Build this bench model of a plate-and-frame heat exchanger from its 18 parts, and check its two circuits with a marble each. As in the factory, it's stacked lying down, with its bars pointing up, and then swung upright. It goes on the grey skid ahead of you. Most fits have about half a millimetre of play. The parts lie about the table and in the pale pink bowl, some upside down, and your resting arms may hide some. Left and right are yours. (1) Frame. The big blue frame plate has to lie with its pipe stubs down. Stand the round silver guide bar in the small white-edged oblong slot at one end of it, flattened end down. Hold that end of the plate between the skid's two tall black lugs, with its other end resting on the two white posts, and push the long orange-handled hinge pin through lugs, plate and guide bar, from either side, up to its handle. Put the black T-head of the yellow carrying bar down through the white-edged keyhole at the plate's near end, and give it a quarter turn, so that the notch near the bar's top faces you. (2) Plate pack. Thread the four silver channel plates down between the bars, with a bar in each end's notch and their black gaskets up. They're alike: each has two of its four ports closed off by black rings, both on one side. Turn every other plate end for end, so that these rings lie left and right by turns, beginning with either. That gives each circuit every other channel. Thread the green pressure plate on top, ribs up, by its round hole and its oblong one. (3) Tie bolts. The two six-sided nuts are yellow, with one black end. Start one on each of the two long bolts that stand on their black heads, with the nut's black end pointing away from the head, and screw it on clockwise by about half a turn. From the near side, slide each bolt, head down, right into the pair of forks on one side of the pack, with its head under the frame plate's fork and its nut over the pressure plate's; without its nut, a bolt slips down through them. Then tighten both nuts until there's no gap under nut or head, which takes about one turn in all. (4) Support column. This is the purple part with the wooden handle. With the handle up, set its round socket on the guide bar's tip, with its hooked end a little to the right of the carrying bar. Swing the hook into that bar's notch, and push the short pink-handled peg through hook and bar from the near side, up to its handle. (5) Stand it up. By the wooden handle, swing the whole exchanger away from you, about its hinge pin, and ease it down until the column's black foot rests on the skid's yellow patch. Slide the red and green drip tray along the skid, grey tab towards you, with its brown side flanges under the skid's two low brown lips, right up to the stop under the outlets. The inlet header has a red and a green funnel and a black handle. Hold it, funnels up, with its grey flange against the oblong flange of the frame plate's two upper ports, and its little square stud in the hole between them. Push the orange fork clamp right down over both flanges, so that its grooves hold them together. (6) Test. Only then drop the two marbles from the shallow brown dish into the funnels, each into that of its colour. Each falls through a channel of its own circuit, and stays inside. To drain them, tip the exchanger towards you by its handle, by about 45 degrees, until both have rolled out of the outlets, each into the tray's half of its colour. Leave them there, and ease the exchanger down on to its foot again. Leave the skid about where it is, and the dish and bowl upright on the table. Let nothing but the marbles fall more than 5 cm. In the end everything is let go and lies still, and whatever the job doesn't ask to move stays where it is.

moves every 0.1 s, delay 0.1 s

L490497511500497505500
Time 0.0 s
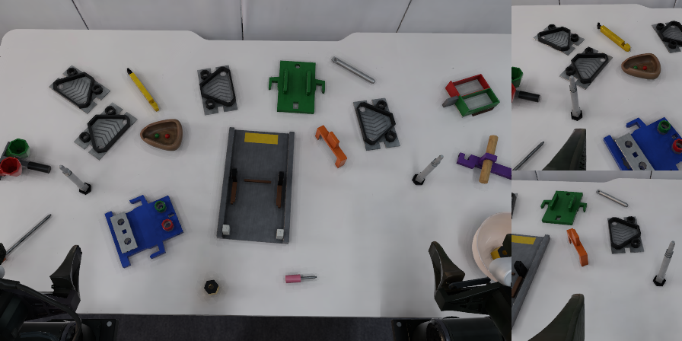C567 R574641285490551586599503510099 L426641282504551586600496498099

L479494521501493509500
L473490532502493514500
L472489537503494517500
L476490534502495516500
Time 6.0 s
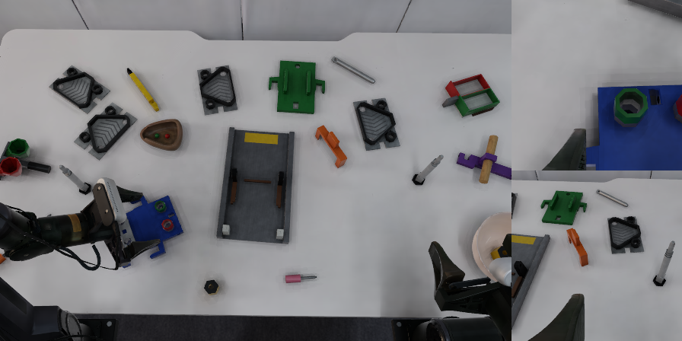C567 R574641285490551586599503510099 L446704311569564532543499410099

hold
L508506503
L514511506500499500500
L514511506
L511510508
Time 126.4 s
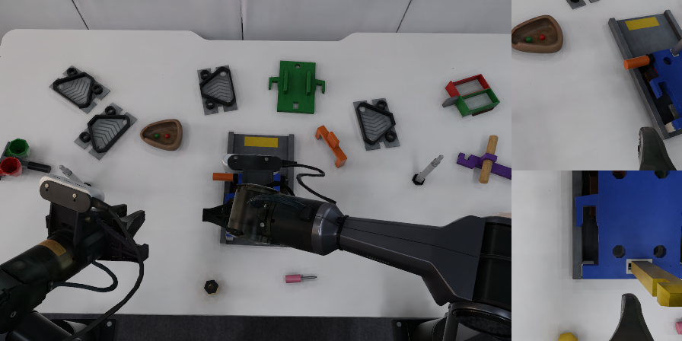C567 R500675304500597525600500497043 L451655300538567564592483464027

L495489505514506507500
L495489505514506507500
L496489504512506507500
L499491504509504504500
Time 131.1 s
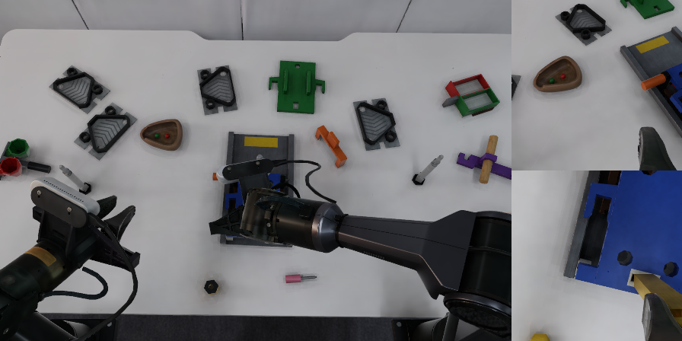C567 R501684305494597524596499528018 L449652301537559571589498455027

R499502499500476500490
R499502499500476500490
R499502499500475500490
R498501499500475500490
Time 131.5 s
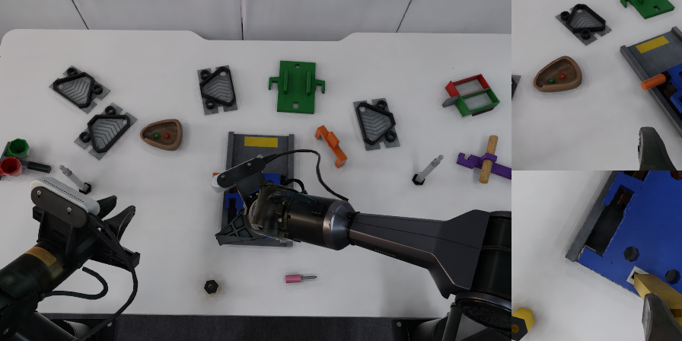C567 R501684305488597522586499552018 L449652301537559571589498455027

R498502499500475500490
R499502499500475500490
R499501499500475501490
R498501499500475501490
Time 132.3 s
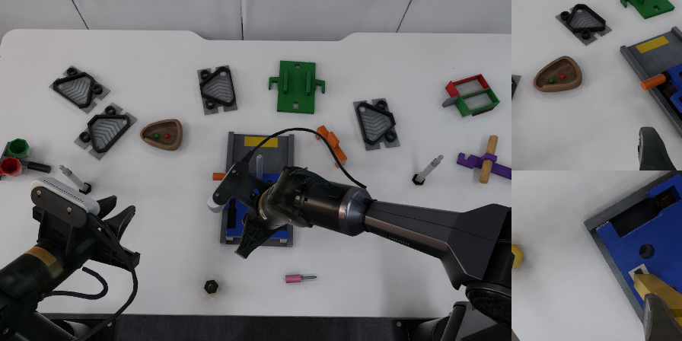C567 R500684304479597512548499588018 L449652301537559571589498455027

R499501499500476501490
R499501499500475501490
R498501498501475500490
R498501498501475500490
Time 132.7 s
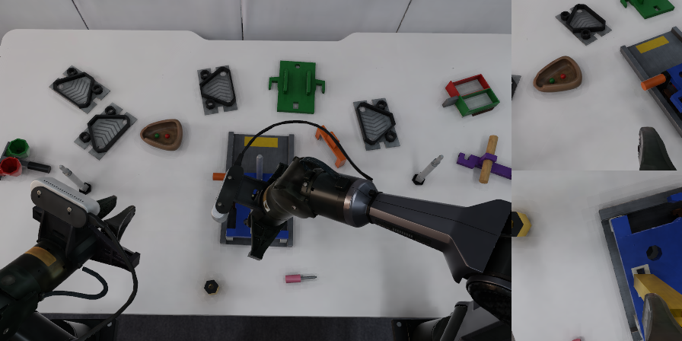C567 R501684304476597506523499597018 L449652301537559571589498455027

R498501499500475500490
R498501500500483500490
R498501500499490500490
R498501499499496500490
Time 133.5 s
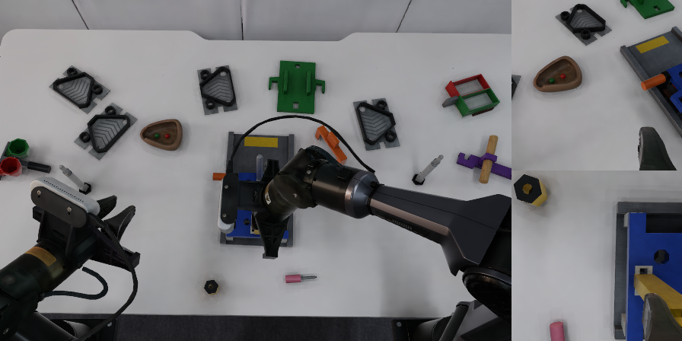C567 R501684304475597501502499600018 L449652301537559571589498455027

hold
hold
hold
hold
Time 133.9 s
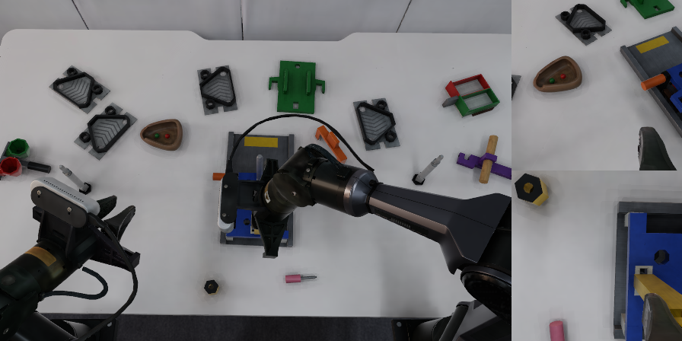C567 R501684304475597501502499600018 L449652301537559571589498455027

R499501500500500500516
R499501500500500500516
R500501500500500500513
R499496501
R499495501
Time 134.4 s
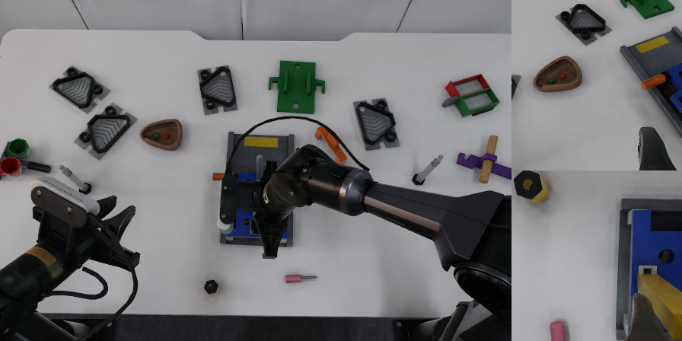C567 R501686304477597500501500600033 L449652301537559571589498455027

R500495501
R500495501
R500496500
R500497500
hold
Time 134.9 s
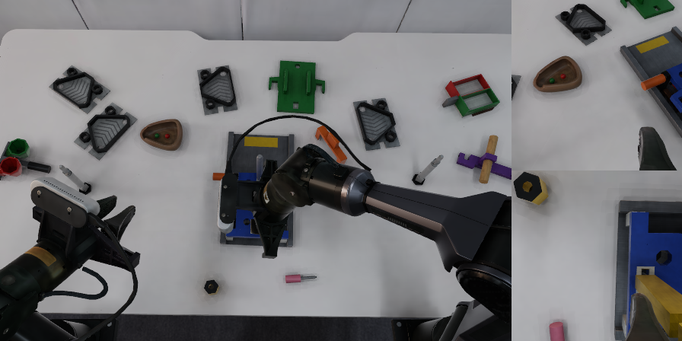C567 R501685304476597501501500600033 L449652301537559571589498455027

hold
hold
hold
R503490500 L498493514497494500540
R506480500 L497487527493488500540
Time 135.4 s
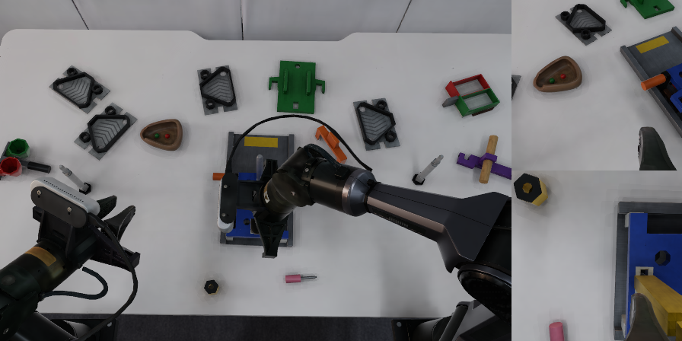C567 R501684304475597501502499600033 L450651302537560571590498456041

R506482499 L497488523494489499540
R507479499 L495490527493487499539
R508478499 L493492531492485499526
R507478500 L494493530492486500510
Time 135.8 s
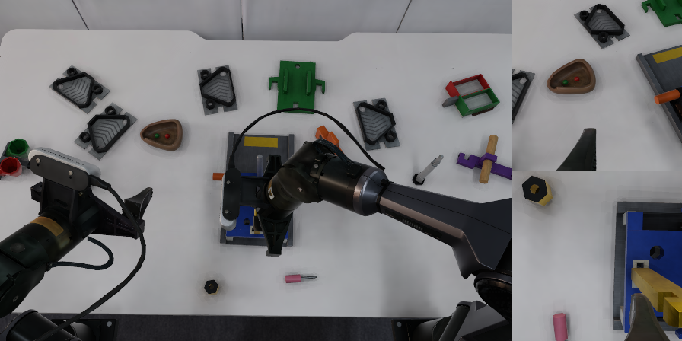C567 R502678304474597501501499600033 L449647312527565571595494470098

R511477501502504501500 L492495533493485499500
R516476501503509503500 L491497536492484500500
R517478501504510503500 L491498533493485499500
R519483500504512504500 L490500534493484499500
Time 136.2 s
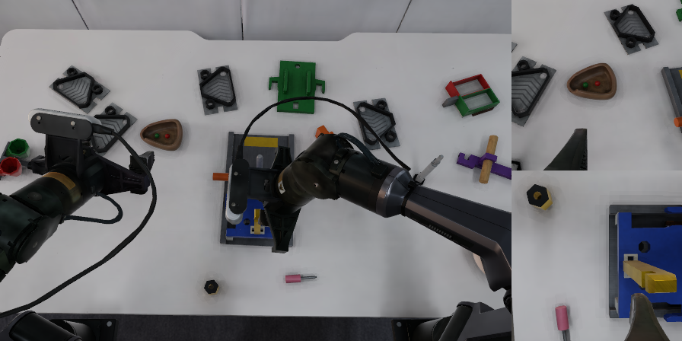C567 R505669304470595506507496600033 L447645324516571568599491486098

R520486501504513506500 L488503536493483500500
R518488501504513506500 L488502534494484500500
R518489502504513507500 L486505535494484500500
R518489502505514508500 L484508536494484500500
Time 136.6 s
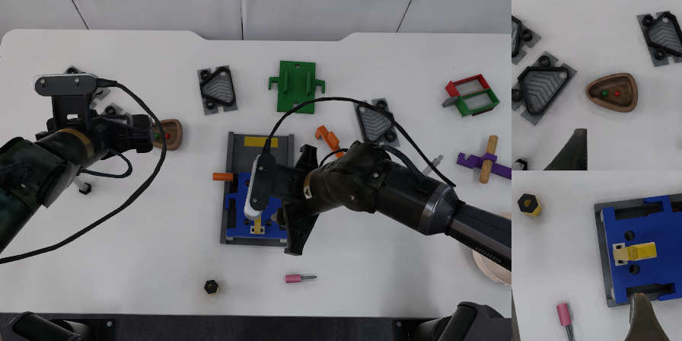C567 R510664304465592514521493598033 L444646336504576565599490504098

R517490502504513508500 L484509534494484500500
R517491501504513508500 L483511534495484500500
R517491501504513508500 L482513534495483500500
R517492500504513508500 L481514534496483500500
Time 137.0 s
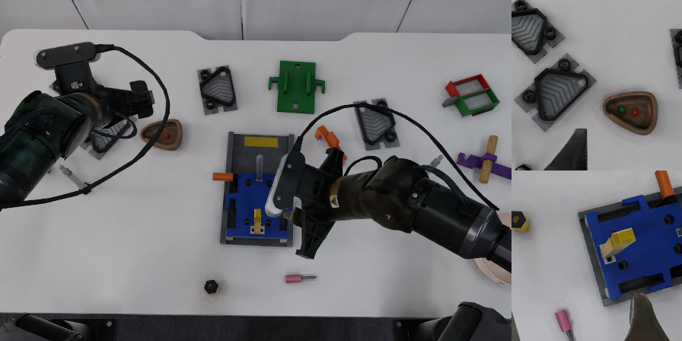C567 R516660303458588523535492593033 L440650348494580560597491522098

R517493500504513509500 L479516533496483500500
R517494500504512509500 L477517532496484500500
R517494500504512510500 L476519532497484501500
R511496501503509507500 L483513521498488501500
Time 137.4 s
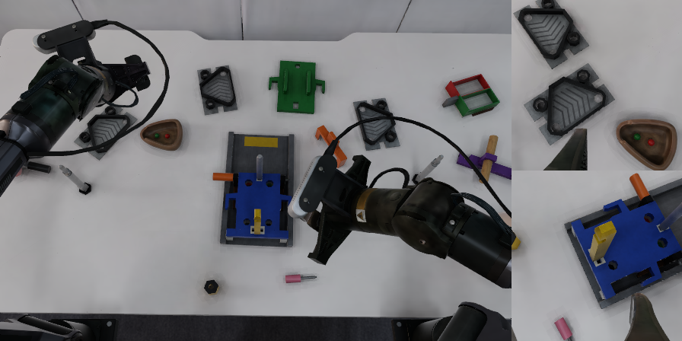C567 R521657303453582533548492588033 L434656360483582555591492540098

R511497500503508507500 L482514519498488501500
R512497499503509508500 L479517521498487501500
R514497498503510509500 L475521526497485501500
R511498500502508507500 L480517519498488501500
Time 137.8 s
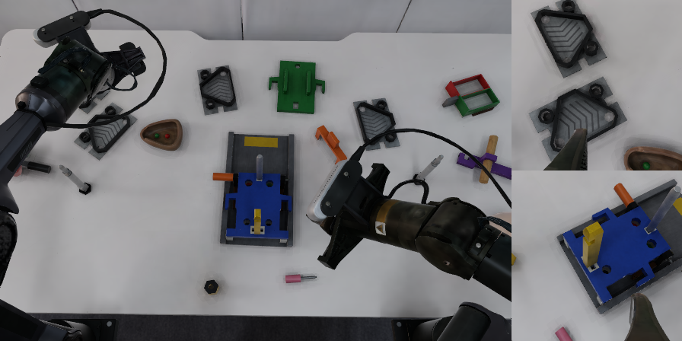C567 R525656302449576540556494583033 L429662368476583550585493552098

R511498500503508507500 L479517517498489501500
R511498499503509508500 L477519518499488501500
R513497498503510510500 L473523521499486501500
R510498499502507508500 L478518514498489501500
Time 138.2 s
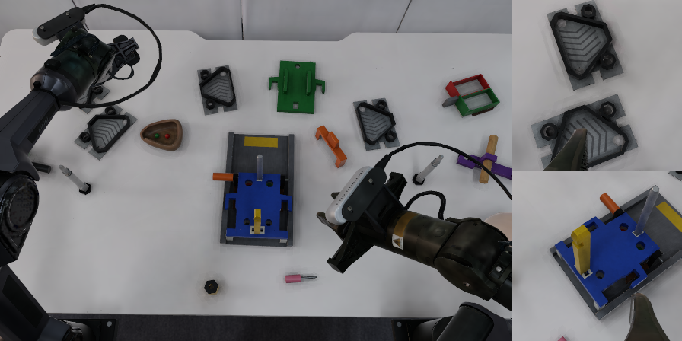C567 R529655301446570547565498576033 L423670376469583546578494562098

R509498498502507508500 L478520512498489502500
R510499497503507509500 L476522513499489502500
R512499496503509512500 L473526516499487502500
R509499498502506509500 L477520511499490502500
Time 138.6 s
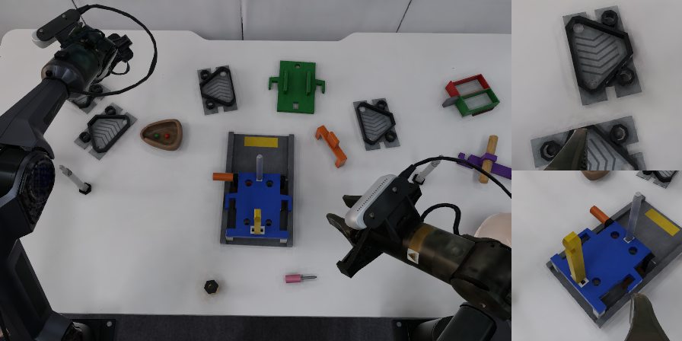C567 R533654300444563554571503571033 L416678381463584541570496571098

R504499499501503505500 L477520510499490502500
L475522510499490502500
L472527512499489502500
L478520506499492502500
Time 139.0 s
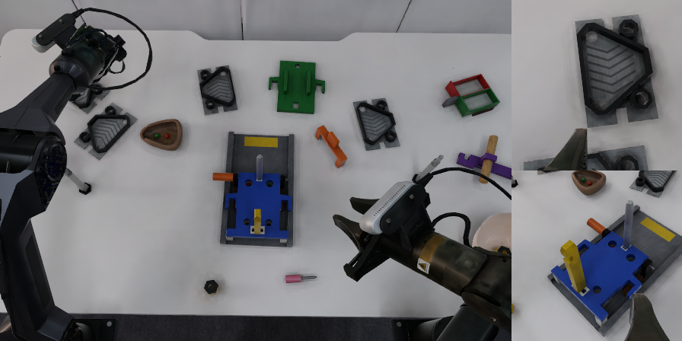C567 R534653300442559556572506569033 L410687386459583537563497578098

L480518505499494501500
L483515506500495501500
L483514508501495501500
L484513505500496501500
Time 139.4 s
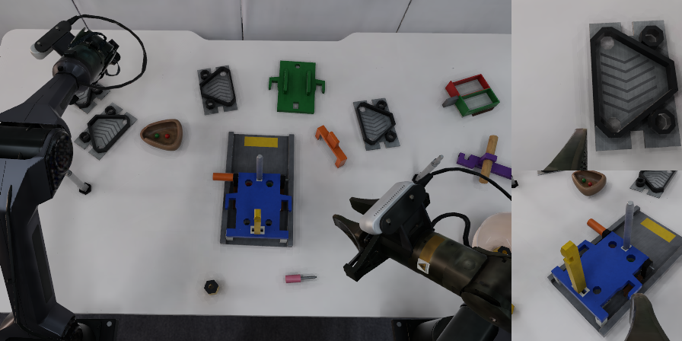C567 R534653300442559556572506569033 L405694388456583534558498581098

L487511504
L489507504
L491505504
L493504504
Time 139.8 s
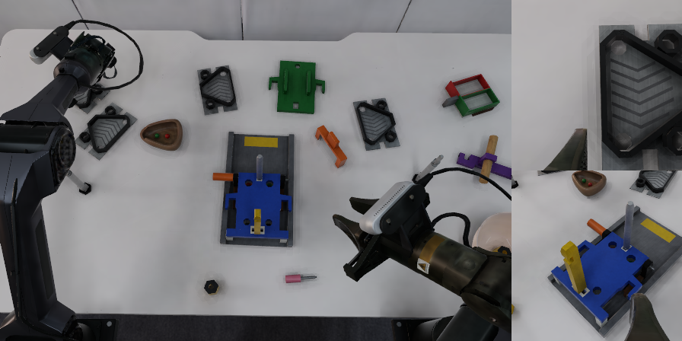C567 R534653300442559556572506569033 L402699389455583532556499583098

L493503504
L493503504
L493503504
L494501503
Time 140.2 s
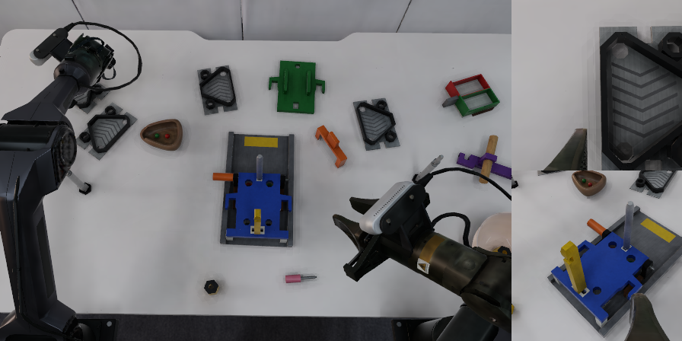C567 R534653300442559556572506569033 L400701390455583532556499583098

L496499501
L497497501
L497496501
L497496500
L497496500
L498497500
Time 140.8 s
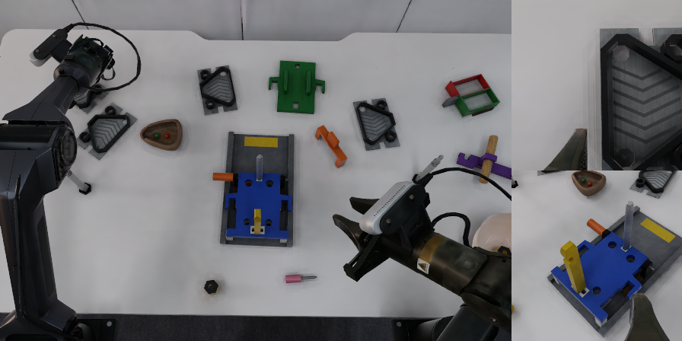C567 R534653300442559556572505569033 L399702391455583532556499583098

L499497500
L499497500
L500497500
L500497500
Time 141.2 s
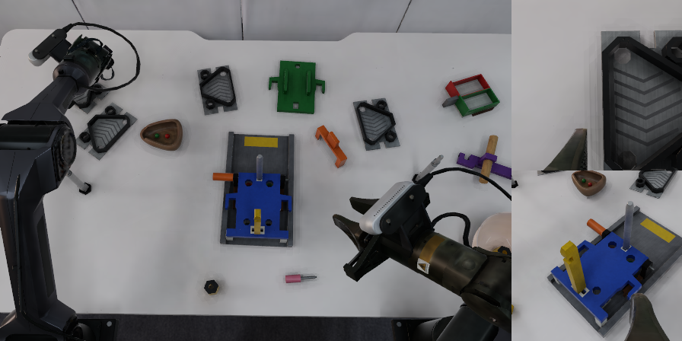C567 R534653300442559556572505569033 L399702391454583532556499583098

L500498500
hold
hold
hold
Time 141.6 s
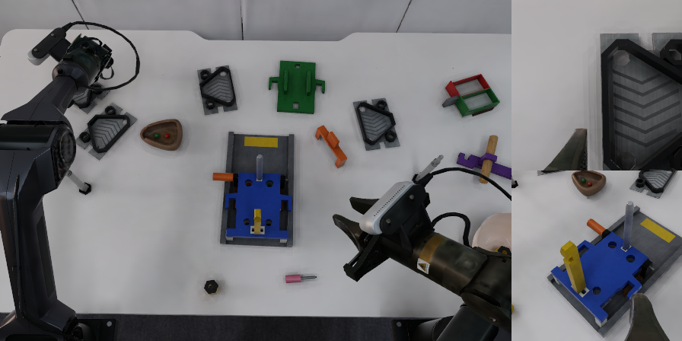C567 R534653300442559556572505569033 L399701391454583532556499583098

hold
L495509504
L491516507
L491517508500500501500
L491519507
L493518507
L494516507
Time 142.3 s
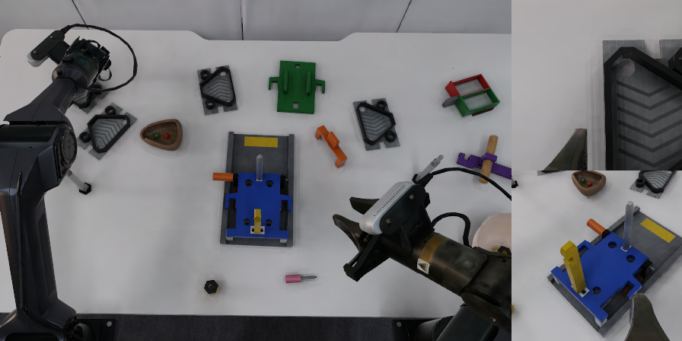C567 R534653300442559556572505569033 L396706393454583532556499583098

L495512505
L496511504
L496510505
L497511505
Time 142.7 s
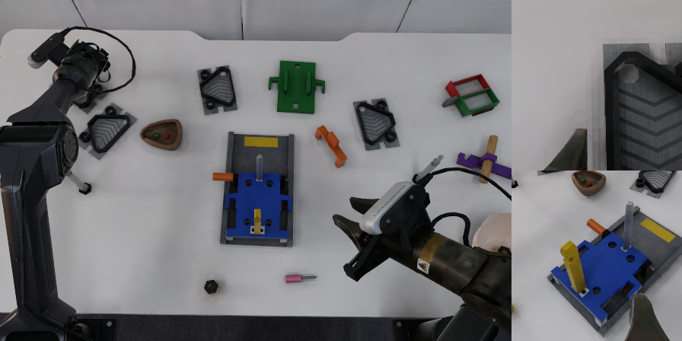C567 R534653300442559556572505569033 L394708394454583532556499583098

L496511504
L496512504
L497509503
L499507502
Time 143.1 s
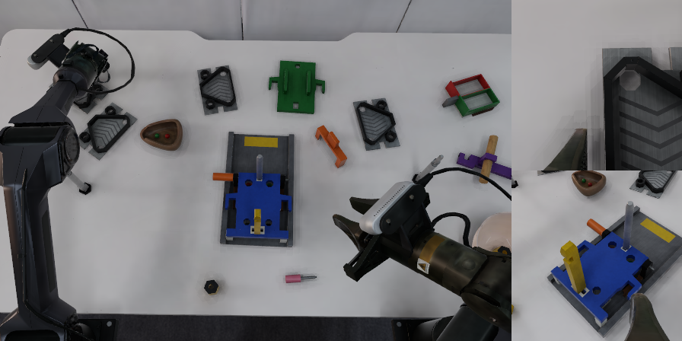C567 R534653300442559556572505569033 L393711395453582532556499583098

L500505501
L501505501
L501505501
L501504501
L501504501
L501502501
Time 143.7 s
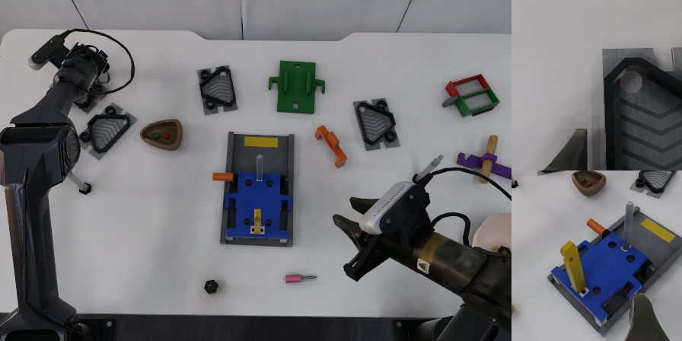C567 R534653300442559556572505569033 L393712395454582532556499583098

hold
hold
L501500500500500500460
L501501499500500500460
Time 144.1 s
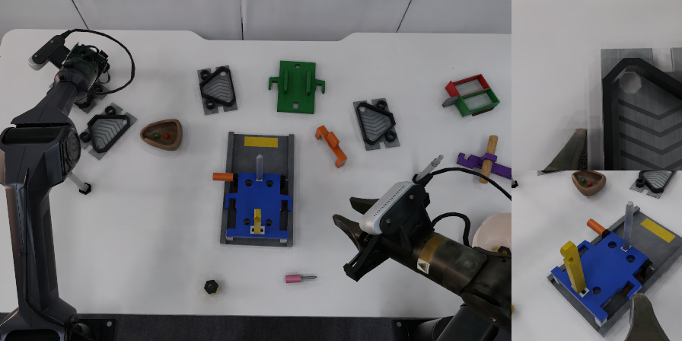C567 R534653300442559556572505569033 L393712395454582532556499583085

L500501499500500500460
L501501499500500500460
L501501499500500500460
L500501499500500500460
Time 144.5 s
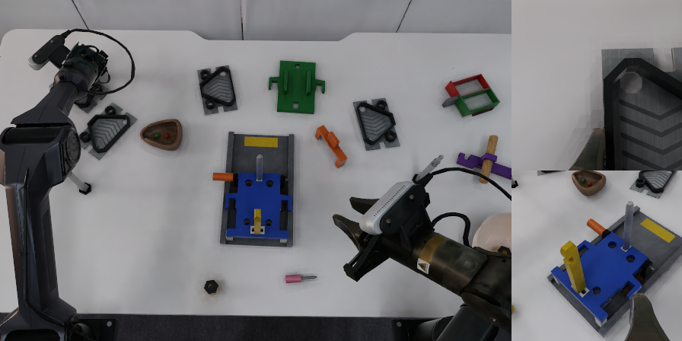C567 R534653300442559556572505569033 L393712395454582533556499583079

hold
hold
hold
hold
L500488499
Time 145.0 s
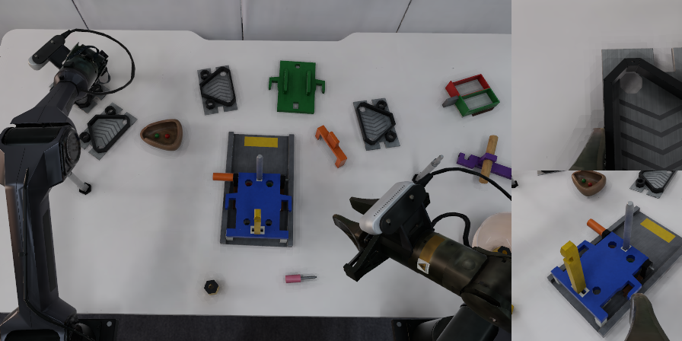C567 R534653300442559556572505569033 L393712395454582533557499582079

L500476498
L493467495
L486458495500499499490
L485456485499504494490
